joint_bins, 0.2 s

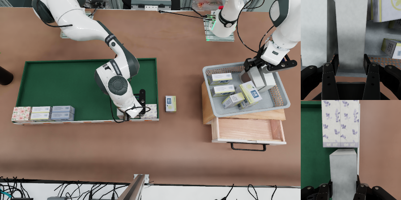R joints 34 54 2 -55 -4 110 -56, 642 -78 147, 1 1 -100, 100 5 1, 41. L joints 4 -16 -2 -136 -1 119 -13, 452 525 299, 0 0 -100, 22 -98 0, 50. Camera 880 48 1071, -32 -1 -95, -2 100 0

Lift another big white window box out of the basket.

128 128 128 128 128 128 128 25 128 127 128 127 128 129 128 134
